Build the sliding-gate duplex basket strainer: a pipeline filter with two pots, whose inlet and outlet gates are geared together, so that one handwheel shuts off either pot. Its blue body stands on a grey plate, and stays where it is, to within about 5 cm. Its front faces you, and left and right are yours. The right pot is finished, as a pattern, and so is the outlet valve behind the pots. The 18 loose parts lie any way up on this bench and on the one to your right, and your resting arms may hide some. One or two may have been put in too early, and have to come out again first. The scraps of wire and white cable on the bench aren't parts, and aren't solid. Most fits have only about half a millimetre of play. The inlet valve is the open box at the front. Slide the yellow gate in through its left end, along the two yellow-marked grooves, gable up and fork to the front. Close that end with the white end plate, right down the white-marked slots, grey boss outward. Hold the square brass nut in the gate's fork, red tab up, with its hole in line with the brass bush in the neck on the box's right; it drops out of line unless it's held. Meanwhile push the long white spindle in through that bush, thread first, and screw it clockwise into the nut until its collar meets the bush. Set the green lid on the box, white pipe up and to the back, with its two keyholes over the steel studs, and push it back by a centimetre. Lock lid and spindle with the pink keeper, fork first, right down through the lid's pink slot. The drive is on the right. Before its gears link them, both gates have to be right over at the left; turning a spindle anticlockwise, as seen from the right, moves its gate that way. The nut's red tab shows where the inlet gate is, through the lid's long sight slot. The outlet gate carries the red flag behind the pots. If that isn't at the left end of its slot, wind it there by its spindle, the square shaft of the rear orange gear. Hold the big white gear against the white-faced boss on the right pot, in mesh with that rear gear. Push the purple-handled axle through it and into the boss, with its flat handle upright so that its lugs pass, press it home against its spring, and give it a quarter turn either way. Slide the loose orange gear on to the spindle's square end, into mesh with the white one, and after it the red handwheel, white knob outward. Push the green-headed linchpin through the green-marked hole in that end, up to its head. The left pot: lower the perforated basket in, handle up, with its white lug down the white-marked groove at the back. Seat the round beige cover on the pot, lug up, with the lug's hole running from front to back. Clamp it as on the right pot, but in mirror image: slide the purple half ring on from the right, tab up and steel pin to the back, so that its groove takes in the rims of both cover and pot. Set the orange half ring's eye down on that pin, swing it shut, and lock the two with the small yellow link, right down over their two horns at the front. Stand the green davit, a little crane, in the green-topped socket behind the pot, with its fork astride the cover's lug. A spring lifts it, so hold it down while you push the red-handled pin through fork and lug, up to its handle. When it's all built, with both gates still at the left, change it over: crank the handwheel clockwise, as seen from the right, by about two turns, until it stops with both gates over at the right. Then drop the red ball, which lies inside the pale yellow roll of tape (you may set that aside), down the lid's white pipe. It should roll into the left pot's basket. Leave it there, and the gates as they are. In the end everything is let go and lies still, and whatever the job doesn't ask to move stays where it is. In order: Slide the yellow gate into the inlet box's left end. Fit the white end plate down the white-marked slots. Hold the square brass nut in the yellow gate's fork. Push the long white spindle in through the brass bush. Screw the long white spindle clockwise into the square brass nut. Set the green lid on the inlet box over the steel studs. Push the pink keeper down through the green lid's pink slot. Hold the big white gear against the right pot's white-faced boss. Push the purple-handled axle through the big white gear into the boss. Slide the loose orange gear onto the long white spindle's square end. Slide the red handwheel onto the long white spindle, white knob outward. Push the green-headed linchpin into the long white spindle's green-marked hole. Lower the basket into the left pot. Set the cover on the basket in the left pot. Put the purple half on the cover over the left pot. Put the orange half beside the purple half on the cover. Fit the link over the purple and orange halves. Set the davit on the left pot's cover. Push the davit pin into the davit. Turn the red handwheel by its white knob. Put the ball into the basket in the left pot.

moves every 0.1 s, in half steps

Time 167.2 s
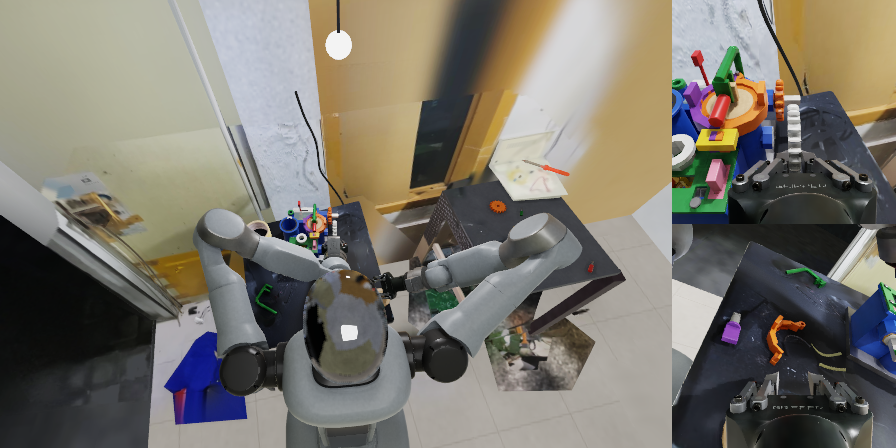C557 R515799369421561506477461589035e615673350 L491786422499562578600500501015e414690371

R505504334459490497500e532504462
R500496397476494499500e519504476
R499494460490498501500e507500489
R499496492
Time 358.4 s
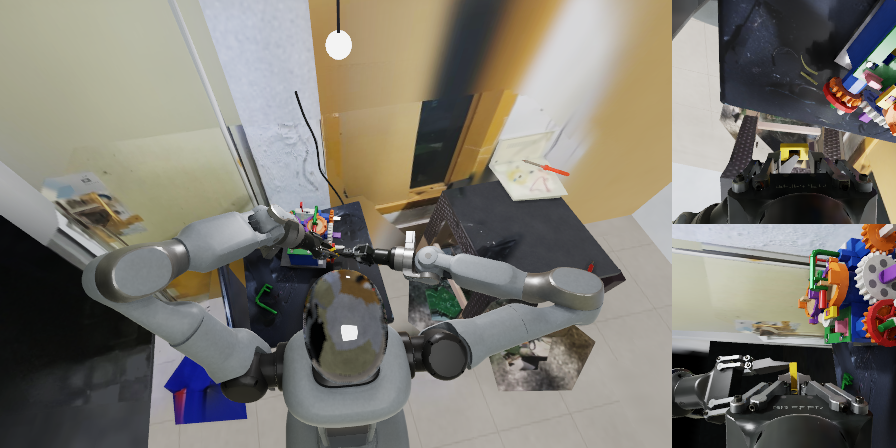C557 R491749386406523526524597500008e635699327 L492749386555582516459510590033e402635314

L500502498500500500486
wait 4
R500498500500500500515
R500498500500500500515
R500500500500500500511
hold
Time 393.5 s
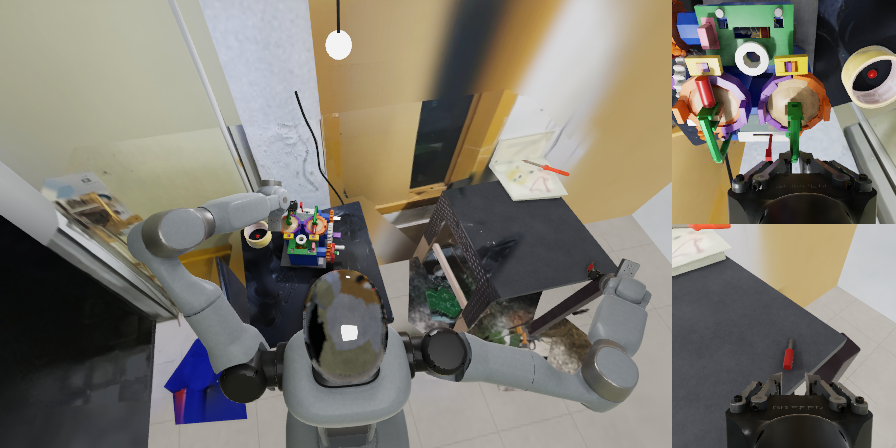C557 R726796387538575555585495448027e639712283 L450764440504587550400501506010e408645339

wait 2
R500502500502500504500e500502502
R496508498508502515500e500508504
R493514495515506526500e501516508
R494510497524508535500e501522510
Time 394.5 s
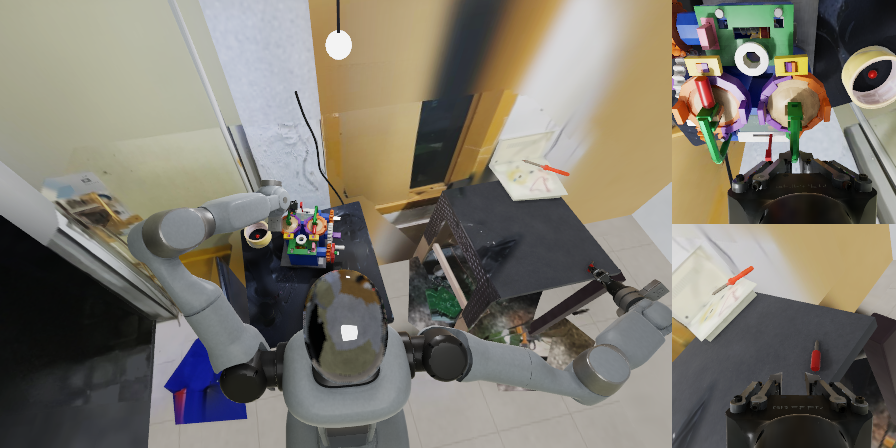C557 R721791390510559580570553453027e639720288 L450764440504587550400501506010e408645339

R521420506544508529500e501522524
R527414503541508521500e501516522
R524428497532506514500e500510516
R518454496519504508500e501504508
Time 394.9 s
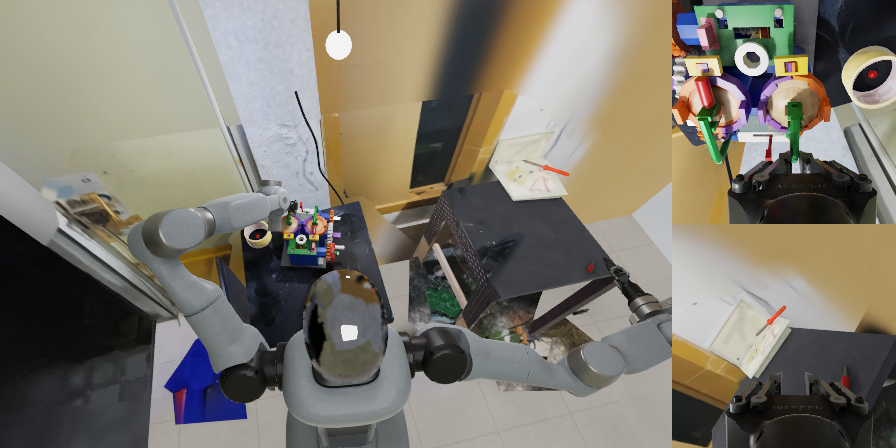C557 R724776391506537593559573467027e639724292 L450764440504587550400501506010e408645339

R510480499508502501500e500500502
R502494500
R500496502
hold
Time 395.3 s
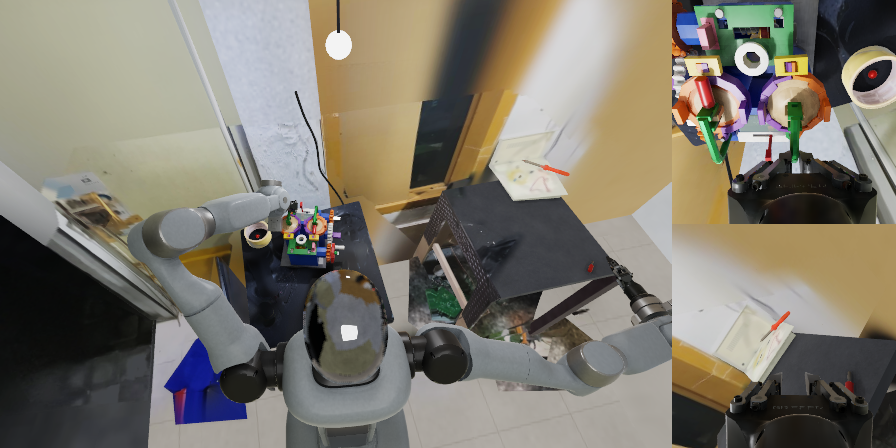C557 R725774391506535593559574468027e639724292 L450764440504587550400501506010e408645339

hold
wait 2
R499500506e500496500
R491506523494498497500e503490506
R475520545485492494500e504482518
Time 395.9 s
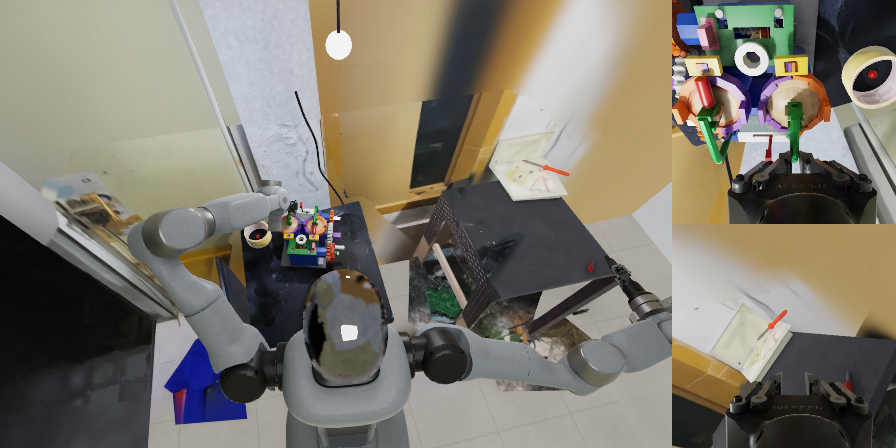C557 R724776393506538592560572466027e639722293 L450764440504587550400501506010e408645339

R463522567483488490500e505472530
R458530573476486487500e506464536
R452540572472486483500e505456540
R453540568470486481500e503448542
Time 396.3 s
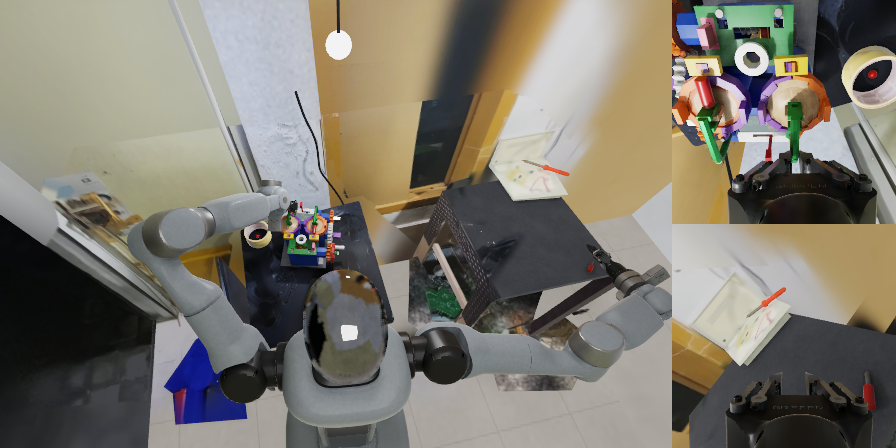C557 R717782407504553585570559460027e640714300 L450764440504587550400501506010e408645339

R455550549465488480500e501442544
R469548530465490478500e499438542
R481550508463494476500e494434539
R498546482463498474500e492432535
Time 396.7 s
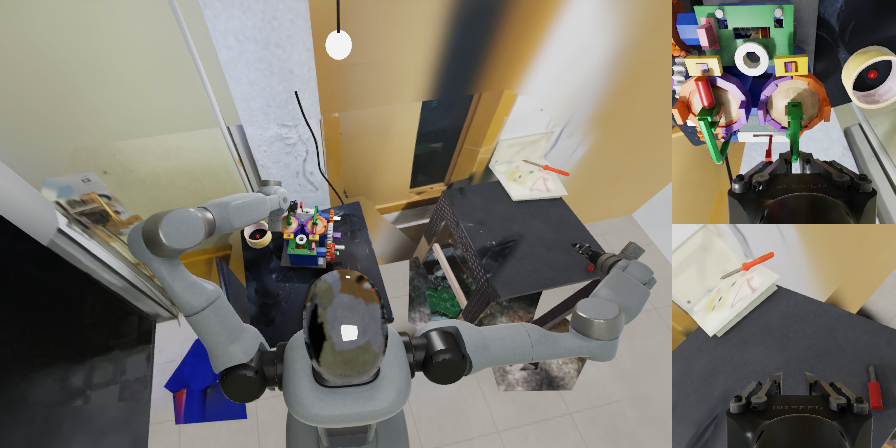C557 R713791412512571569580534451027e639702309 L450764440504587550400501506010e408645339

R512534462465500474500e489432529
R524524445467504476500e487436524
R533514434469508477500e486440520
R536506429473508479500e486448516
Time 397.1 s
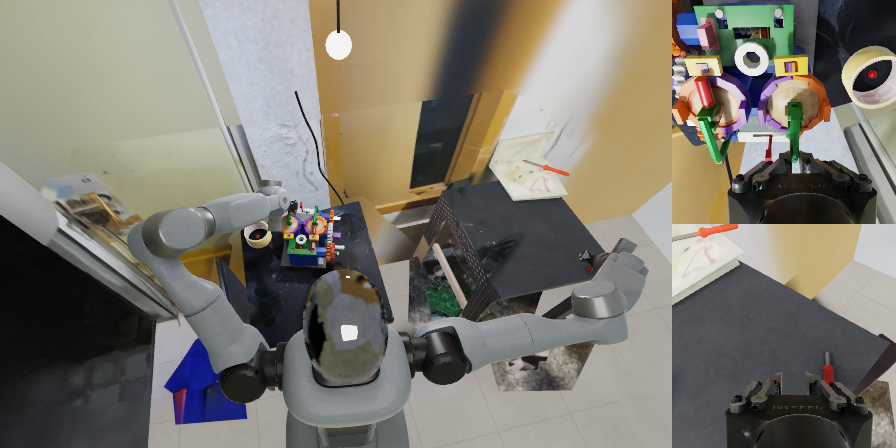C557 R720795400529581551581507442027e637690314 L450764440504587550400501506010e408645339

R533498436480508482500e487456512
R526498445484506488500e491468507
R514498466489504493500e494482503
R504500485e498494500
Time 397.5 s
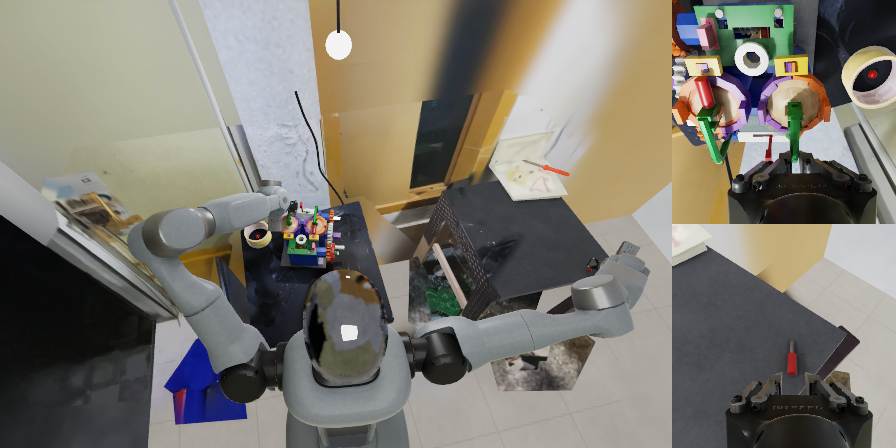C557 R725794391537583541579495439027e635684315 L450764440504587550400501506010e408645339

hold
hold
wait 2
R511524511502498500500
R523550522
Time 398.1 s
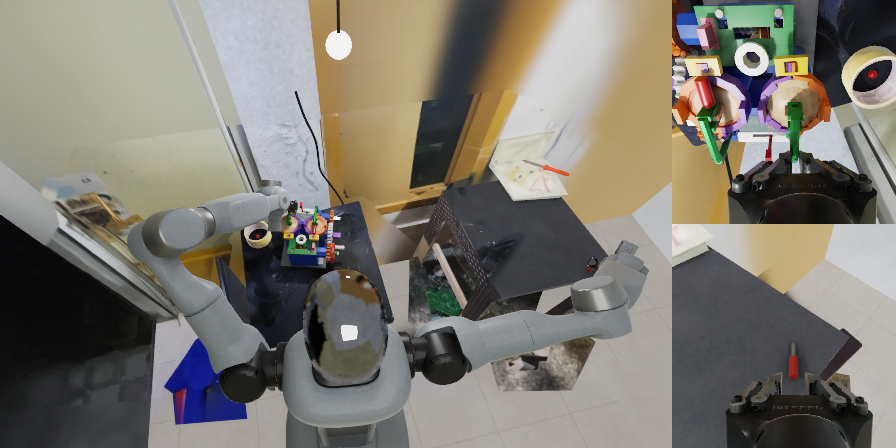C557 R726797393537583542580495440027e636687315 L450764440504587550400501506010e408645339

R522558520
R522542516
R517522512
R510518503
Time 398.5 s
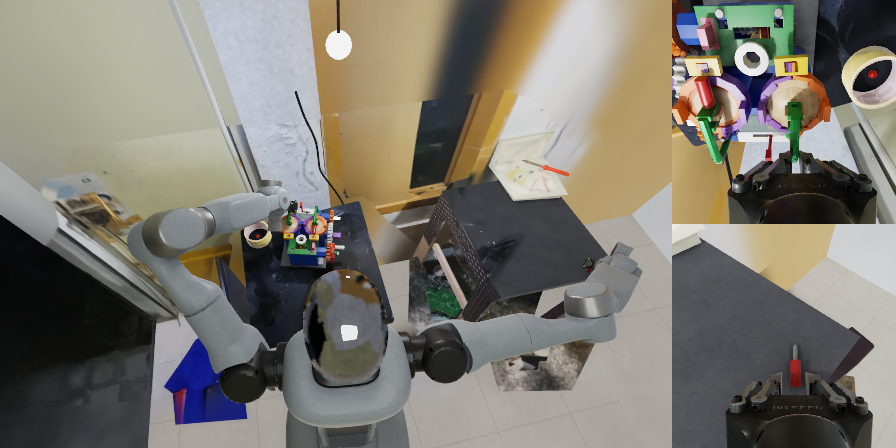C557 R729805396537583542579496439027e638699317 L450764440504587550400501506010e408645339

R508512499
R506504501
R504500502502500498473
R502500500502500498473e497492508
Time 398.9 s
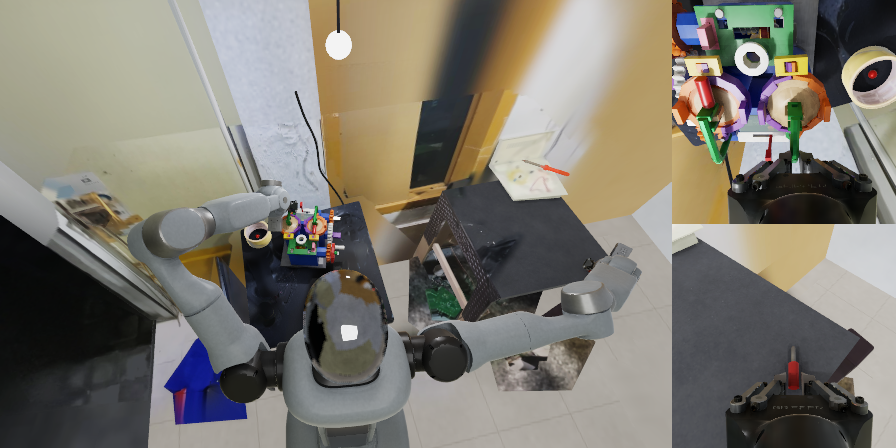C557 R730805397538582543579496439015e638700319 L450764440504587550400501506010e408645339

R498502498500500500484e497492510
R498504496496500500489
R498504498498500500489
R500504496500500500489
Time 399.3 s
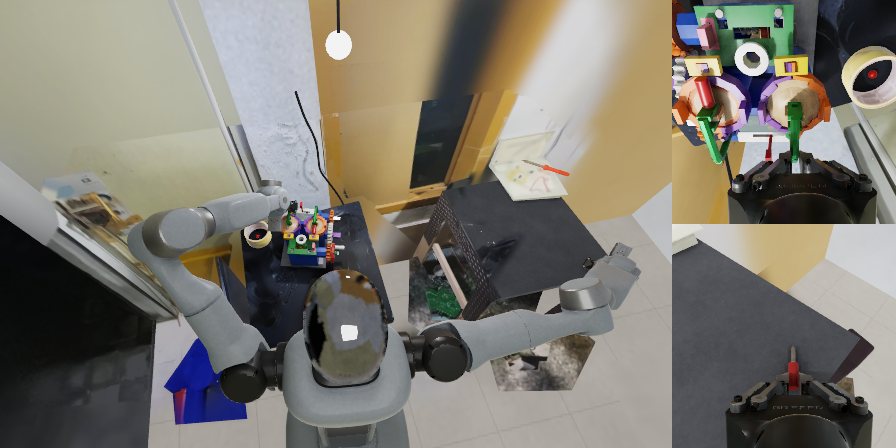C557 R730805397538582542579495439012e637699320 L450764440504587550400501506010e408645339

R500494496
R500486496
R500448500
R500416498
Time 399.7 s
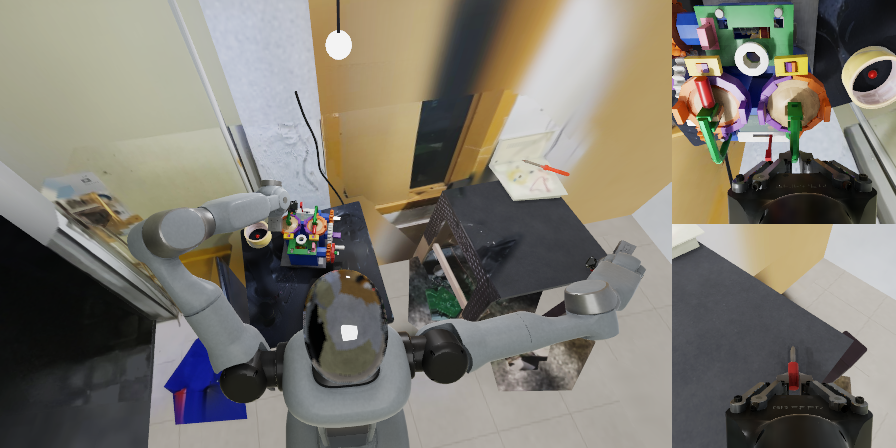C557 R730799396538583541579495439012e638696317 L450764440504587550400501506010e408645339

R501436506
R500476504e494482505
R496506496e497496508
R500506496
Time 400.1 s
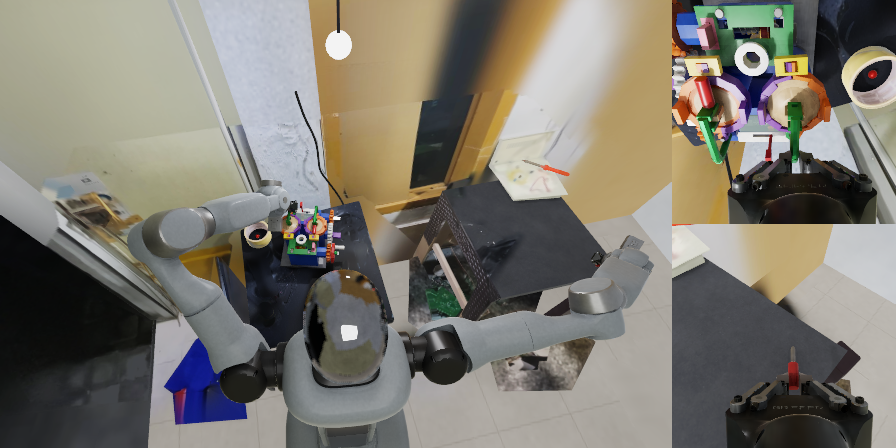C557 R730793396538582542579495439012e637691316 L450764440504587550400501506010e408645339

hold
hold
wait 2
R496502502e500500500
R483506514502500502490e500500500
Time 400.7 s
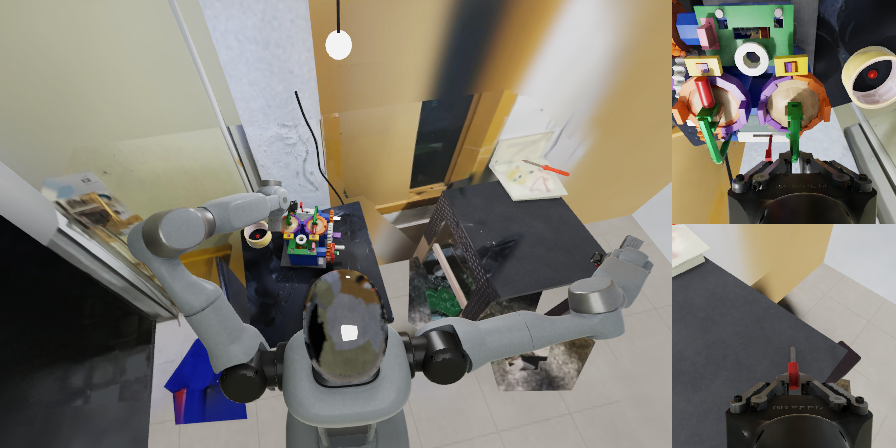C557 R730794397538582542579495439012e637691316 L450764440504587550400501506010e408645340

R465512532e500500498
R443516549506500503490e500500496
R421518565509498507490e502498496
R402520574509498507490e502500496
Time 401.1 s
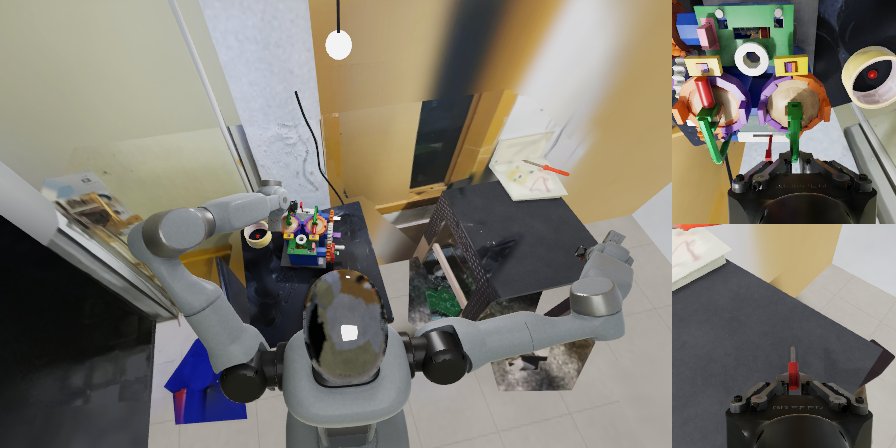C557 R719796407537581545578499438012e637691315 L450764440504587550400501506010e408645340

R385512586509498507490e501500494
R362506592509498509490e501500494
R346490596511498509490e501498494
R327478592511496509490e501498492
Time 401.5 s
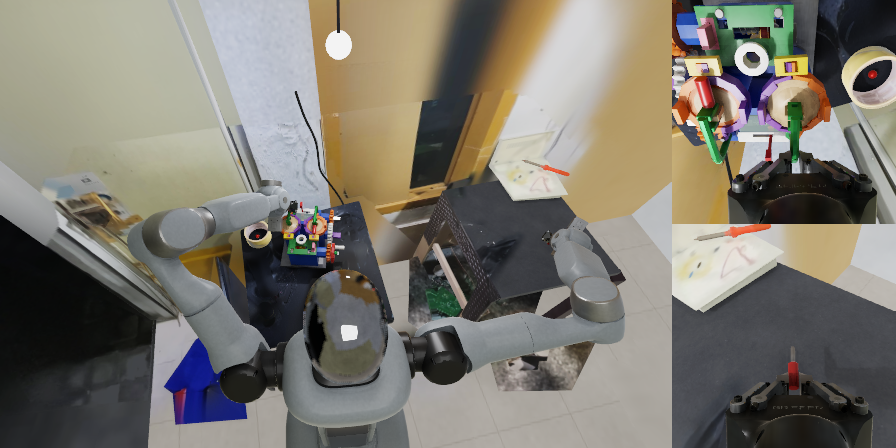C557 R697797422534580549578505438012e637691314 L450764440504587550400501506010e408645340

R315462586511494509490e501498490
R303448575509492509490e501498490
R299434557507492507490e501498490
R297422539507490505490e501500490
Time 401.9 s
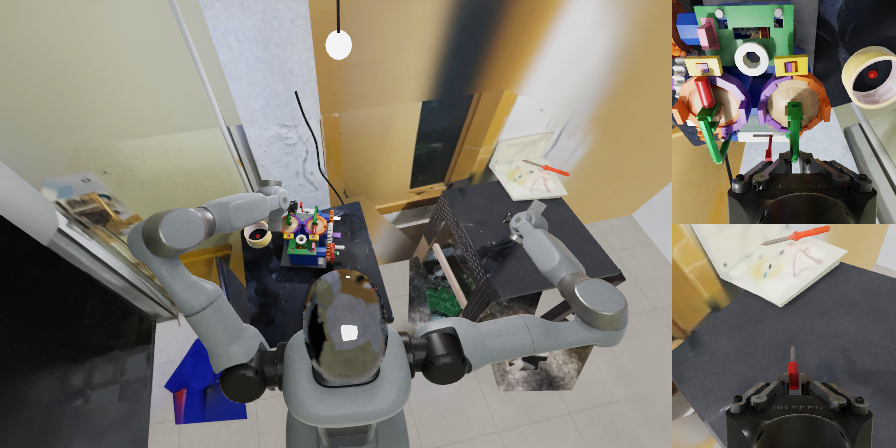C557 R656785437530578555579512440012e637690312 L450764440504587550400501506010e408645340

R299414519506488503490e501500490
R309412498506488501490e501500490
R320410476504488498490e501500492
R336412456504488496490e501500492
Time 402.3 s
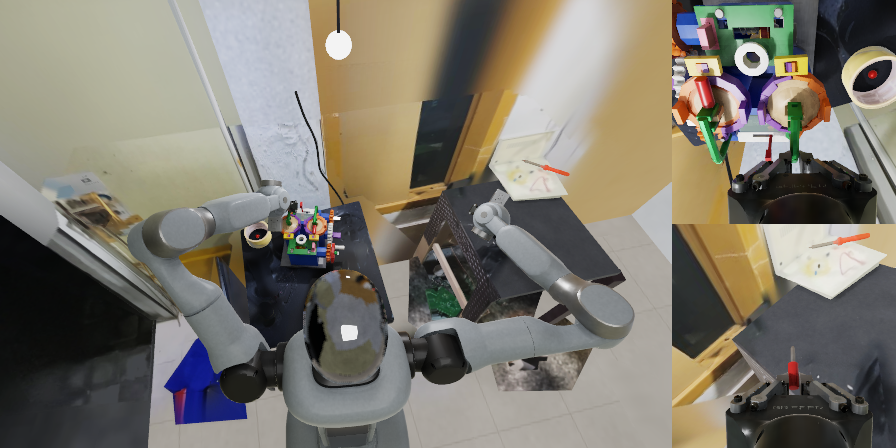C557 R621767434528576558583512445012e638690311 L450764440504587550400501506010e408645340

R354416442503488494490e501500492
R373426432503488490490e501502492
R393434428503490490490e501502494
R413446423503490490490e501500494
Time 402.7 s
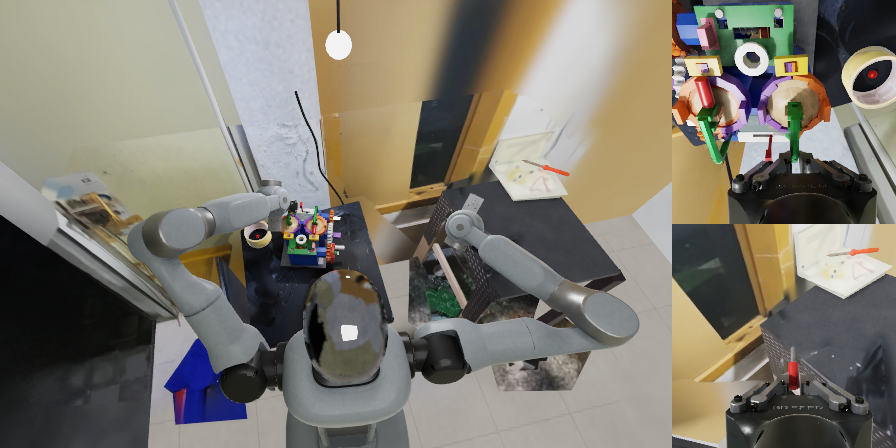C557 R598753420530574561586507450012e638690309 L450764440504587550400501506010e408645340

R433454427503492488490e501500494
R450464435501494488490e500502496
R462472448501494490490e500502498
R475484461501496494490e502502496
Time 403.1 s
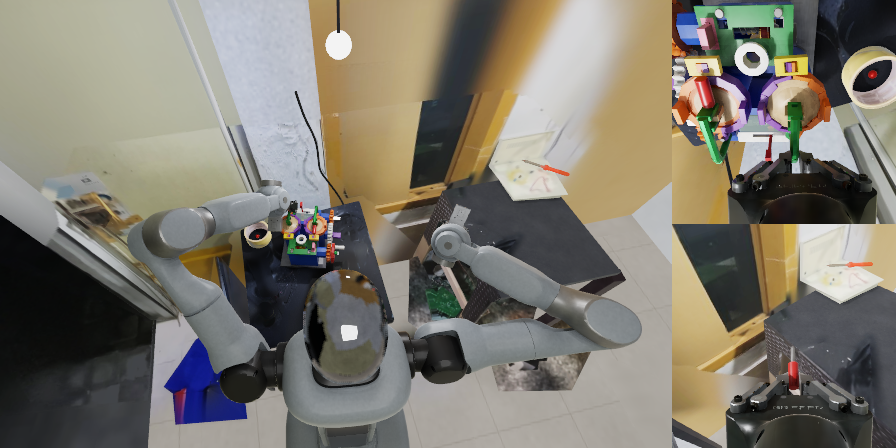C557 R589746408533571562588500453012e638690308 L450764440504587550400501506010e408645340

R485492476e501502494
R495496489e500500498
R500500496
R500500498
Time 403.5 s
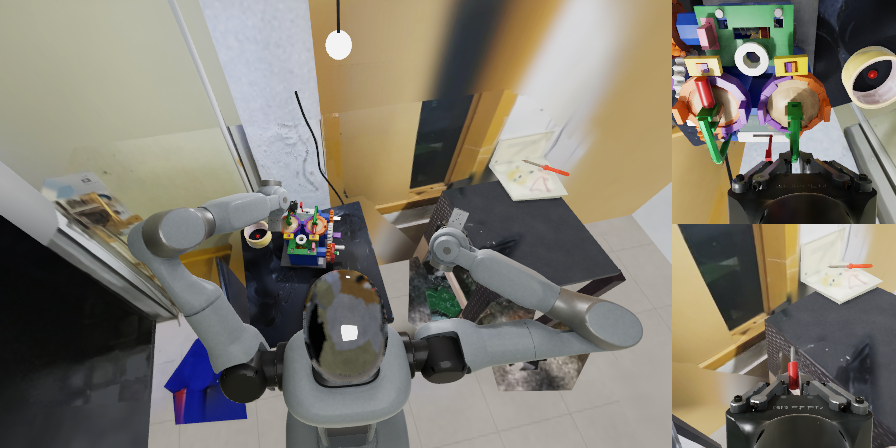C557 R588745406533570563588500453012e638690308 L450764440504587550400501506010e408645340

hold
hold
R500498500502500498490e498494502
R503492508504500496490e495484509
R506486517505502491490e490470517
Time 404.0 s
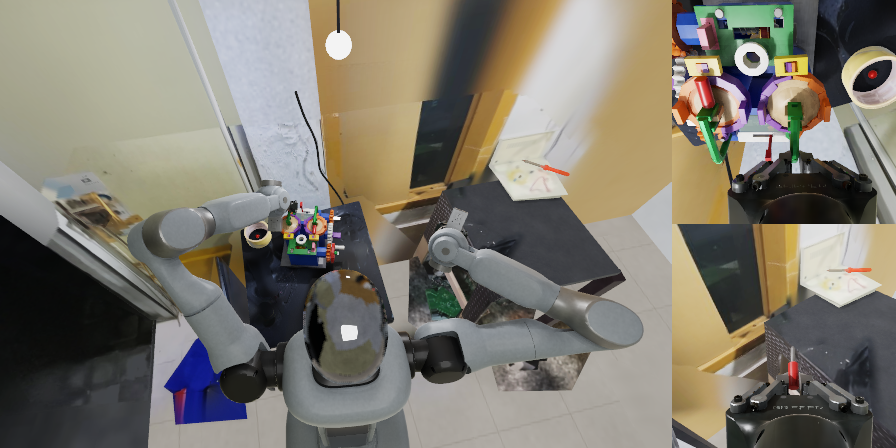C557 R589744407535568564588499453012e637687309 L450764440504587550400501506010e408645340

R507480527507504489490e486458532
R500474538508502485490e479450543
R485472548510500485490e470444558
R464474556513496486490e462444573
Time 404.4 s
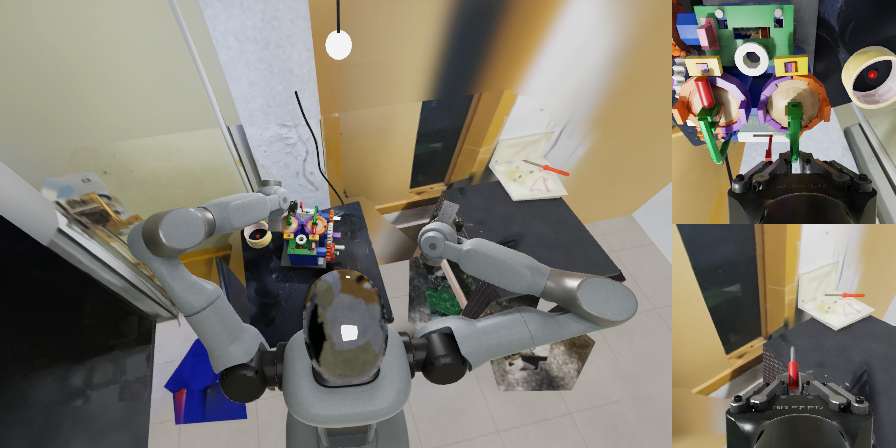C557 R587738416542560569587494452012e632678319 L450764440504587550400501506010e408645340

R439480565515490486490e454450588
R408490571515484490490e443462603
R373506569514478496490e433476618
R340522561510474503490e424496628
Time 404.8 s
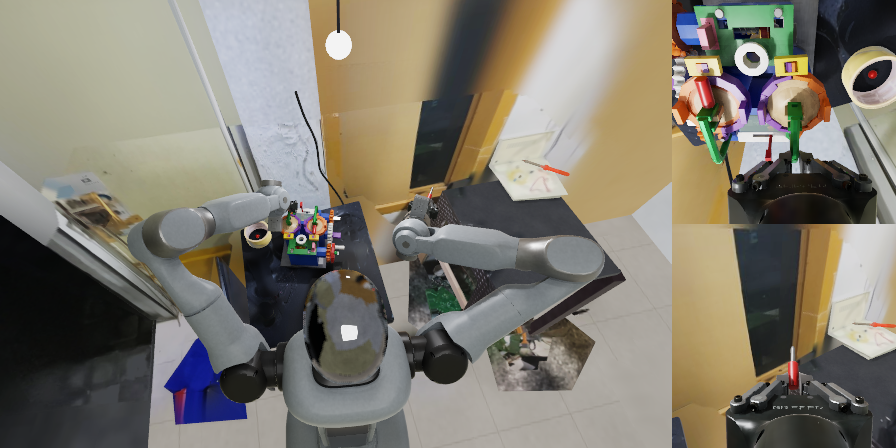C557 R566736430535549580592495462012e620671340 L450764440504587550400501506010e408645340

R312538548509470509490e415518633
R288552530506468517490e408542631
R273566506501468526490e404564626
R264568481498468534490e400584614
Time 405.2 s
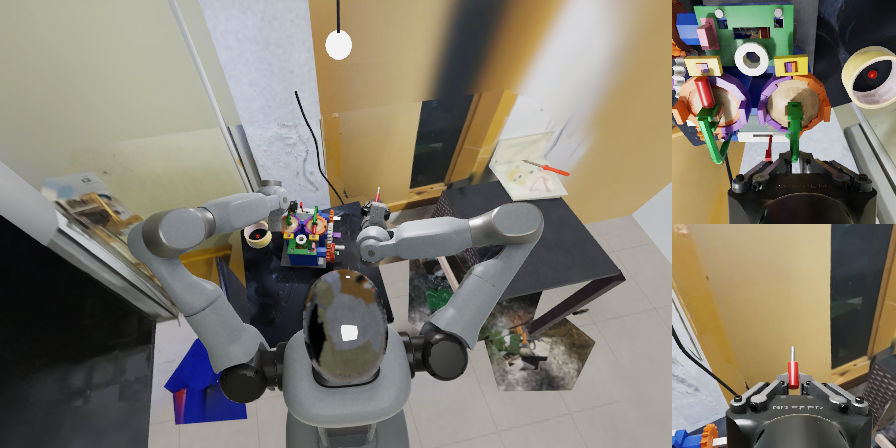C557 R522746435509548587598512483012e601680366 L450764440504587550400501506010e408645340

R268566458492470539490e401600598
R278558439489474544490e400610580
R294548427485480546490e405616563
R320536422483484544490e411614545
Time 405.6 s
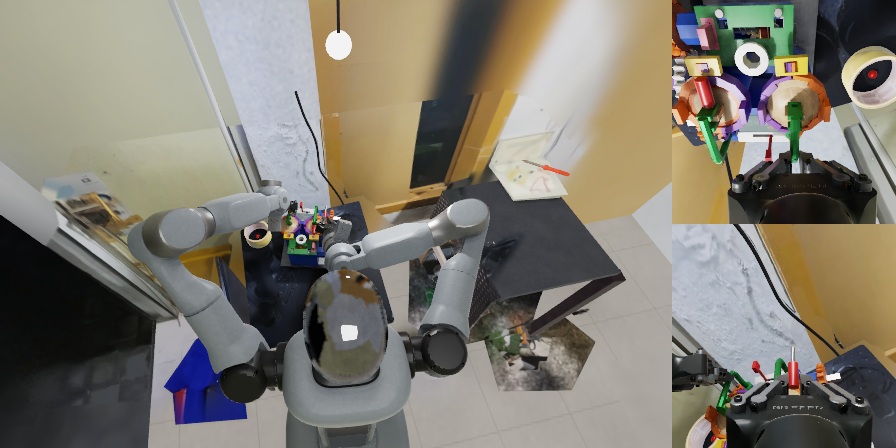C557 R478756423479552583591541497012e582701381 L450764440504587550400501506010e408645340

R344522425481488540490e421606529
R373512432482492536490e431592516
R401504445486496532490e444576506
R431504458486496522490e460558503
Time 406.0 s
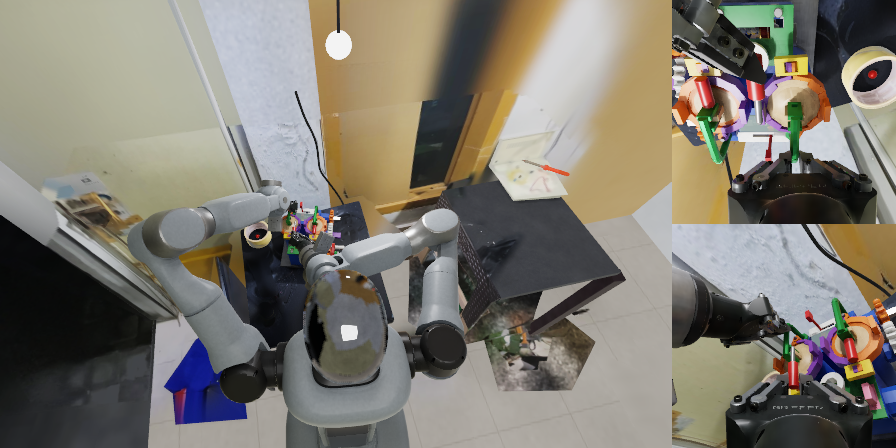C557 R454758410462553575579562496012e569718385 L450764440504587550400501506010e408645340

R461500474491498513490e478534499
R485500492497500506490e490514499
R496502498
hold
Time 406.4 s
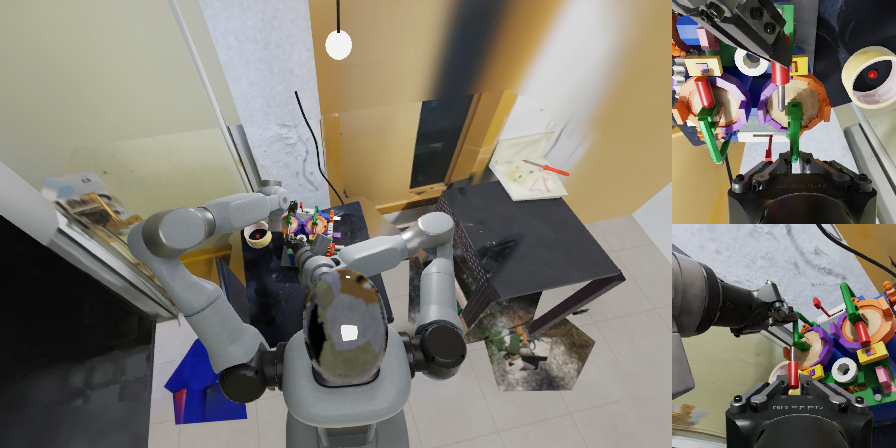C557 R451758408459554574576565495012e566722385 L450764440504587550400501506010e408645340

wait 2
R493520509e496512498
R481558526e493536495
R483574530e491544493
R496548517e495524494
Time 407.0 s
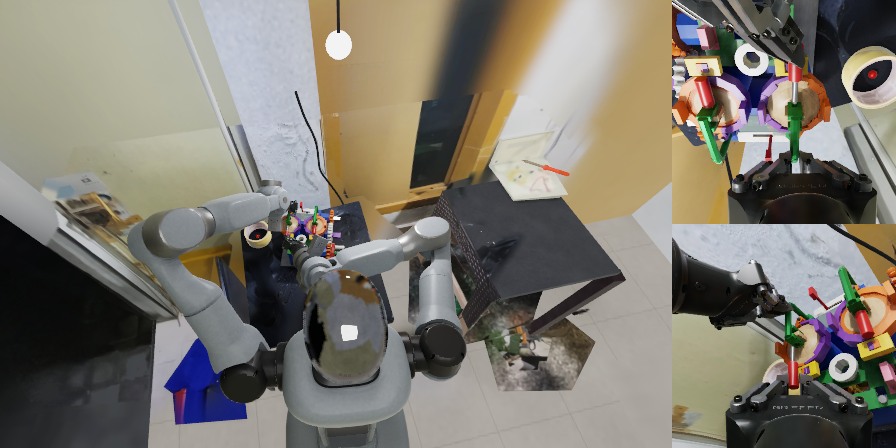C557 R448767413459554574576565495012e566727384 L450764440504587550400501506010e408645339

R498512504
hold
hold
hold
hold
L500498500
L500496500
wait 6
R502504504
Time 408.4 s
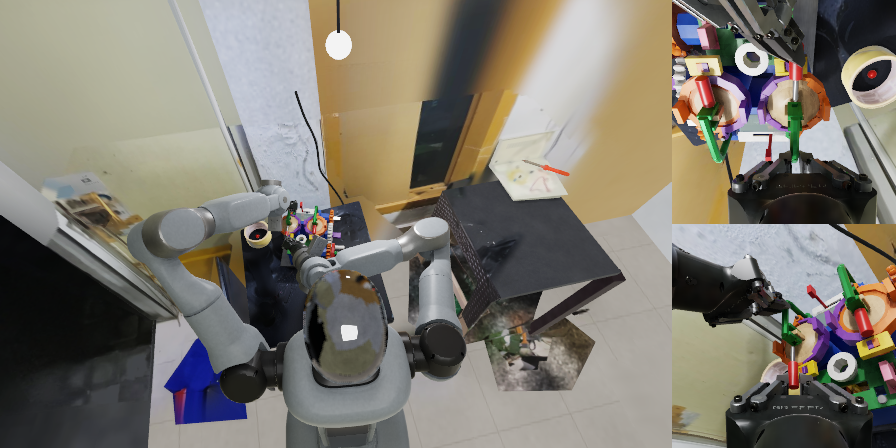C557 R447768413459554574576565495013e565727384 L450764440504587550400501506010e408645339

R503506508
R503508510e503468506
R503508512e501460508
R504498516
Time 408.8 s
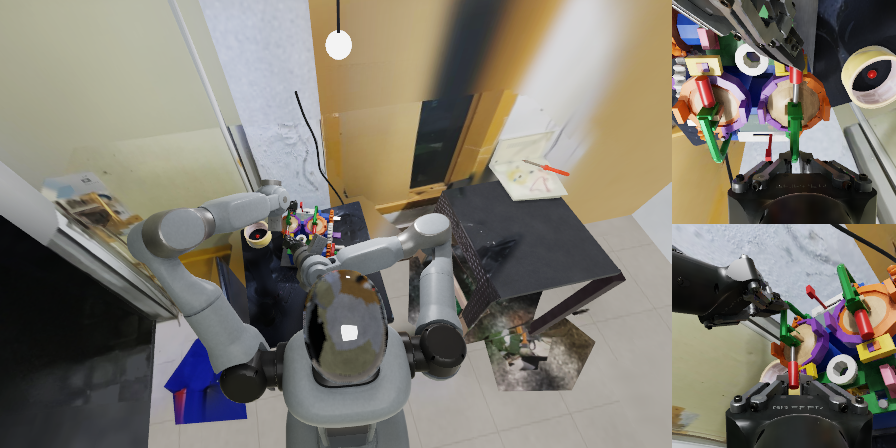C557 R448769414459554573576565495013e566723385 L450764440504587550400501506010e408645339

R503500512
R503502512
R504502514e502482502
R504500514e502478504
